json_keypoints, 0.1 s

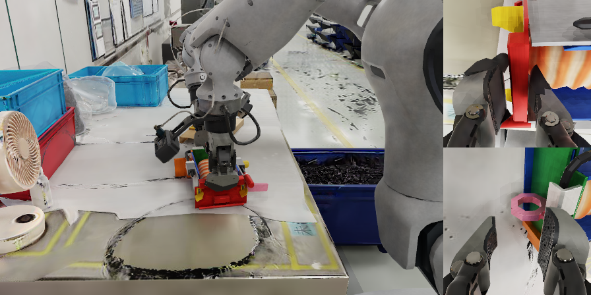R 468 -67 53, -8 47 -88, -15 86 48, 36. L 437 129 58, 0 -3 -100, 17 -99 2, 14. Camera 447 791 400, -2 -93 -38, -100 2 0
{"right": {"points": [477.9, -123.7, 157.8, 472.2, -91.0, 39.1, 463.8, -42.6, 66.0]}, "left": {"points": [437.8, 131.8, 178.0, 440.2, 112.0, 58.5, 434.4, 145.5, 57.6]}}

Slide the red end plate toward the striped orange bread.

{"right": {"points": [477.2, -122.6, 158.6, 471.6, -89.6, 39.9, 463.1, -40.9, 67.3]}, "left": {"points": [437.8, 131.9, 178.0, 439.0, 118.9, 58.3, 435.7, 138.6, 57.8]}}
